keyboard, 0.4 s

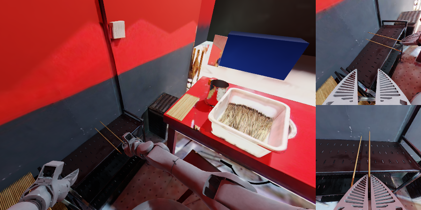R -219 733 493, -55 63 55, 64 -10 76, 3. L -391 580 251, -25 68 69, 95 31 4, 54. Base. Camera 642, 0 63 78, 100 0 0

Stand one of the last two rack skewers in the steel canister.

R> d7 r13 s3 x3 L> z2
